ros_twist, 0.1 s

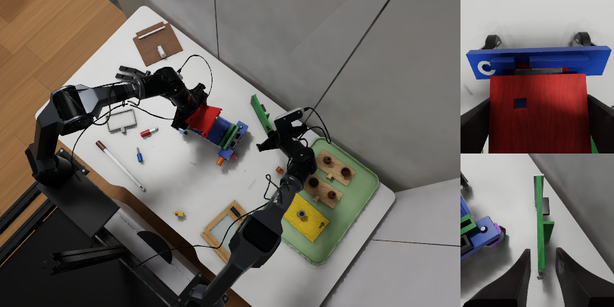R 540 -135 109, 31 63 -71, 90 -43 1, 26. L 412 85 97, 6 -25 -97, 99 15 2, 88. Camera 204 -239 1191, 16 14 -98, 64 -77 0

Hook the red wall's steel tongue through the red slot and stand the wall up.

right_twist: {linear: {x: 0.000, y: 0.000, z: 0.000}, angular: {x: 0.00, y: 0.00, z: 0.00}}
right_gripper: {position: 0.026}
left_twist: {linear: {x: 0.000, y: 0.018, z: -0.008}, angular: {x: -0.73, y: -0.06, z: -0.01}}
left_gripper: {position: 0.047}
